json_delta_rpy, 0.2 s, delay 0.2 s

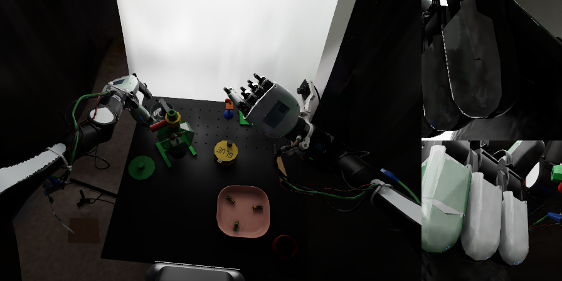R 547 -51 237, 34 78 -53, -1 -56 -83, 30, tips 38 100 70, 40 45 75, 24 75 5, 40 72 -8, 55 71 -20. L 634 195 47, 22 -68 -70, 95 31 0, 86, tips 13 -128 82, 14 -17 86, 14 -73 18, 31 -74 7, 48 -74 -3. Camera 138 -16 740, 51 3 -86, 7 -100 1

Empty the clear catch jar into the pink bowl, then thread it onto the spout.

{"right": {"grip": 0.38}, "left": {"position": {"x": 2.7, "y": -7.3, "z": -5.3}, "grip": 0.98}}
